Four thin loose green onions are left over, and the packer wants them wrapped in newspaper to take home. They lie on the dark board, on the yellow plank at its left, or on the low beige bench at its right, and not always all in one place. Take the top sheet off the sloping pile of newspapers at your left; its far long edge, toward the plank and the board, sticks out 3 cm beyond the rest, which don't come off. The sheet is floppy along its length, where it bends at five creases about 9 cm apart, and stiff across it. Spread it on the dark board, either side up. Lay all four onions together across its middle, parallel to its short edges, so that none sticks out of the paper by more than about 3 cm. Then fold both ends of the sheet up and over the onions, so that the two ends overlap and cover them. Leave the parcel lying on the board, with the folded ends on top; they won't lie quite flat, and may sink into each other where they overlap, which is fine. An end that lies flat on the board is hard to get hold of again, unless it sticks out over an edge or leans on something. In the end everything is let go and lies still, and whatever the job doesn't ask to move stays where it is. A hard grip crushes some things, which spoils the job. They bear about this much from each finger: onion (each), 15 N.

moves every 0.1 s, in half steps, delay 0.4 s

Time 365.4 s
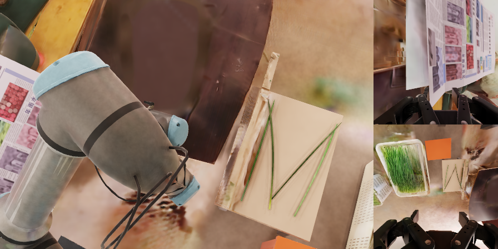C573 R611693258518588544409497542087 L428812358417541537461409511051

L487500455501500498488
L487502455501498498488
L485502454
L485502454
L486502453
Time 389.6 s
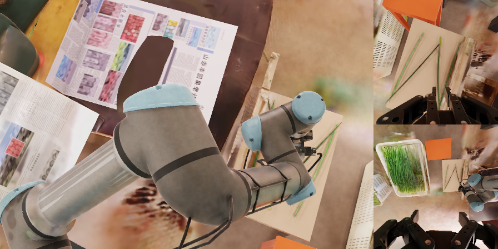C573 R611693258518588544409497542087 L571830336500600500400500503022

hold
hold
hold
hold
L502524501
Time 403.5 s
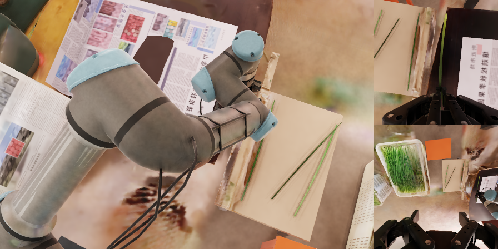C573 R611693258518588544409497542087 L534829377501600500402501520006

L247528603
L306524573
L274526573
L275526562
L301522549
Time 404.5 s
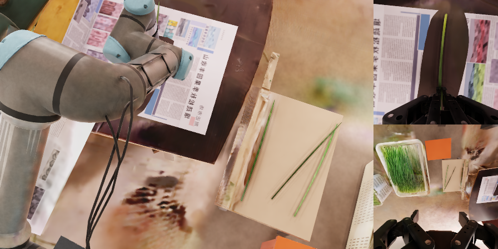C573 R611693258518588544409497542087 L468835408501600500402501520006

L496506500
hold
hold
L503500499
L504498500
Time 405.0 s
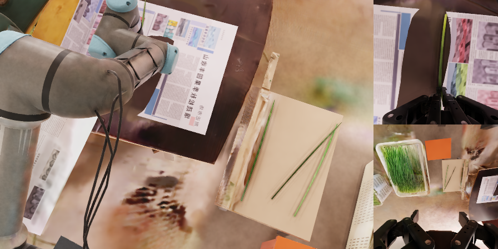C573 R611693258518588544409497542087 L459836410501600500402501520006

L504498500
L503498499
hold
hold
hold
hold
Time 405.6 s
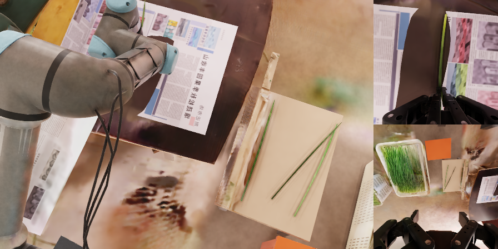C573 R611693258518588544409497542087 L459837410501600500402501520006

L500498500500500500516
L500498500500500500516
L500498500500500500516
L500498500500500500516
L500472500500500500505
L500446500
L500420500
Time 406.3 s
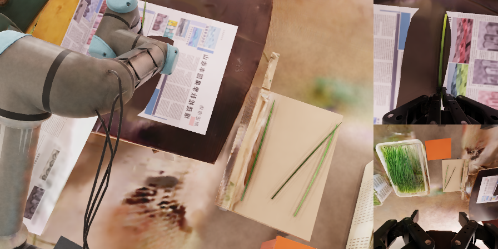C573 R611693258518588544409497542087 L459837409501600500402501520011

L500404500
L500422500
L500446500
L500470500
L500486500
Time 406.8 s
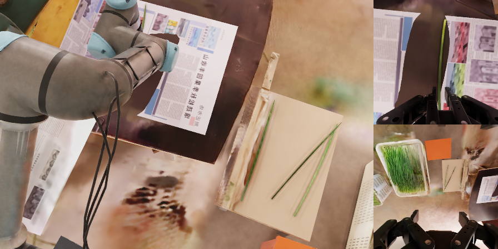C573 R611693258518588544409497542087 L459831409501600500402501520021

L500494500
hold
L500504500
L500506500
L500506500
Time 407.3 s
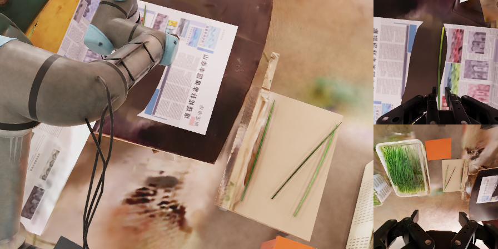C573 R611693258518588544409497542087 L459822409501600500402501520021

L500506500
L500506500
L498506499
L498504499
hold
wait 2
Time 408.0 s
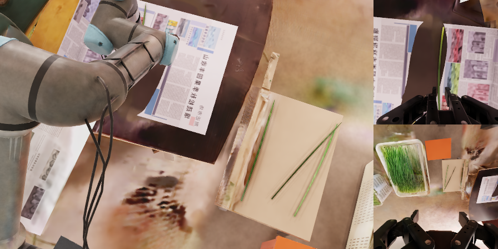C573 R611693258518588544409497542087 L459822410501600500402501520021

hold
L519500495
L574504480500502500500
L653508454500506500500
L743512418500508500500
L715510428500508500500
L770512388500510500500
L704508410502508501500
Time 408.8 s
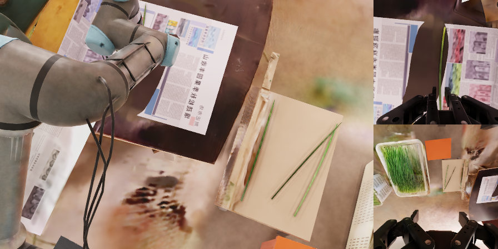C573 R611693258518588544409497542087 L462823409500600500402501520021

L755512365503508499500
L694508392503506499500
L742510344501508498500
L683506375501508498500
L721508325500510500500
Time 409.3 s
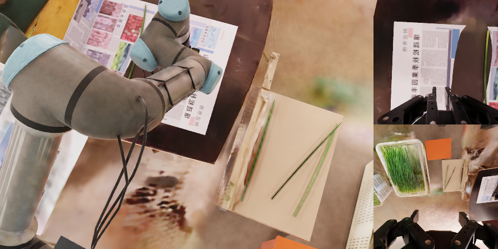C573 R611693258518588544409497542087 L496826396500600499403500525021

L668504361500508500500
L691506321500508500500
L692508299501508498500
L652506336501506498500
L638506337501506498500
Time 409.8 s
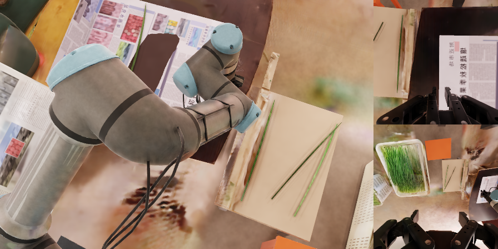C573 R611693258518588544409497542087 L527828376500600500404500529021

L604502371
L572500407
L546498441
L525496468
L515496486
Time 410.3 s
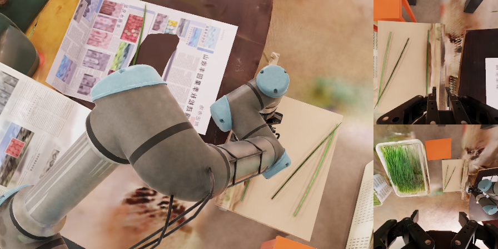C573 R611693258518588544409497542087 L552830350500600500405500532021

L508494493
L505494499
L502496501
hold
hold
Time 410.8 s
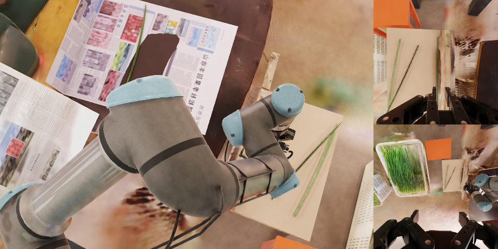C573 R611693258518588544409497542087 L559830341500600500406500533021

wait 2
L501522503
L507578504
L510652503
L507718500
L500746496
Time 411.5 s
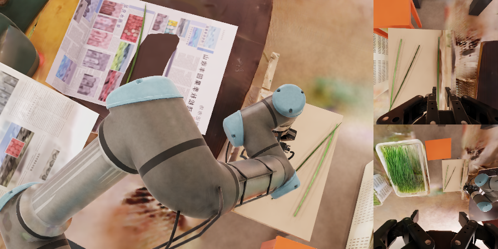C573 R611693258518588544409497542087 L560829341501600500406501533021

L493722492
L492662491
L493602492
L495556493
L498530496
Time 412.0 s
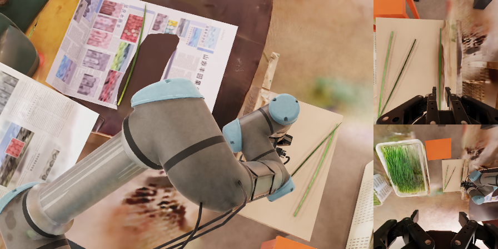C573 R611693258518588544409497542087 L561851341501600500406501533021

L498516496
L499510497
L499506497
L501504498
hold
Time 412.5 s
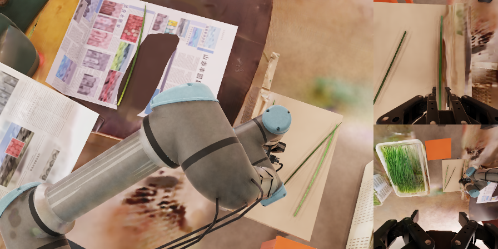C573 R611693258518588544409497542087 L560866341501600500406501533021

hold
hold
hold
L498502499
L498510499
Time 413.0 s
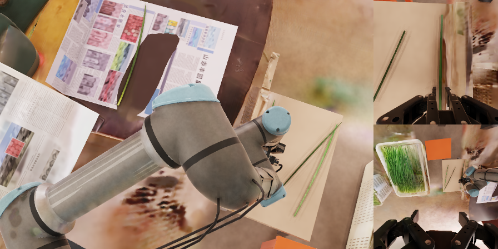C573 R611693258518588544409497542087 L560868340501600500406501533021

L500512500
L500512500
L500508500
L500506500
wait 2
L500500500500500500484
L500500500500500500484
L500498500500500500484
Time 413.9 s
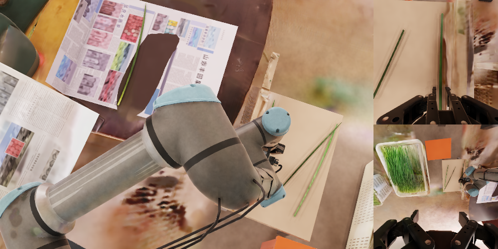C573 R611693258518588544409497542087 L560869340500600500406501533021

hold
hold
hold
hold
hold
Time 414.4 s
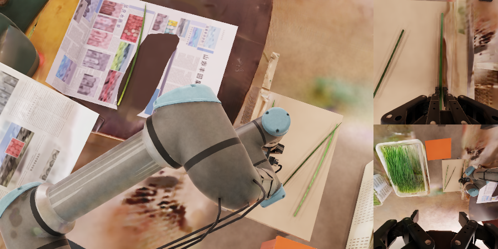C573 R611693258518588544409497542087 L560869340501600500406501533008

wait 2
L500500500500500500508
L502500501500500500508
L502500501500500500508
L502500501500500500508
L502500501500500500493
L502500501500500500491
L500500500500500500491
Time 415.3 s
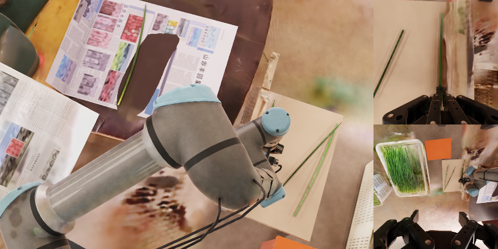C573 R611693258518588544409497542087 L560869340500600500406501533009

L500500500500500500491
hold
hold
hold
hold
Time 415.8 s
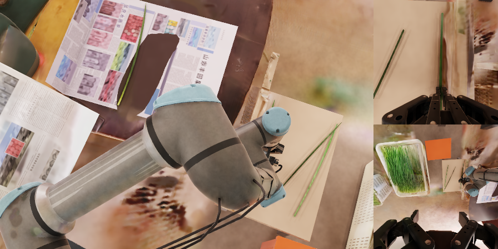C573 R611693258518588544409497542087 L560869340500600500406501533006

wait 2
L500474507
L500408521
L493322535
L480248546
L480284539
L468276535
L465316524
L472368516
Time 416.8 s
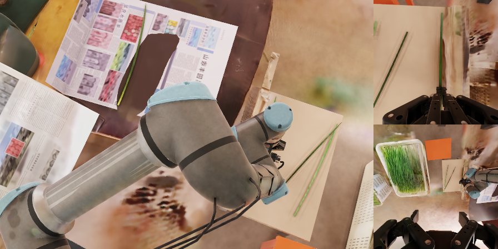C573 R611693258518588544409497542087 L560860342500600500406501533005

L481414510
L488454505
L494476503
L496488500
L497494501
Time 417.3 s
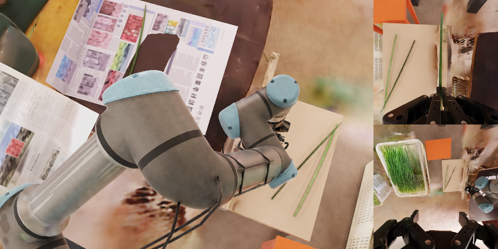C573 R611693258518588544409497542087 L557829347501600500406501533005

hold
hold
hold
hold
hold
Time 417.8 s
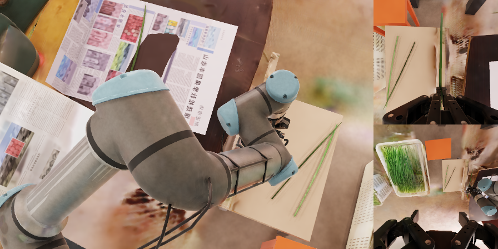C573 R611693258518588544409497542087 L556825347500600500406501533005

L485504519
L442510573
L375520645
L291532719
L311530691
L354522642
L301528662
L225534690
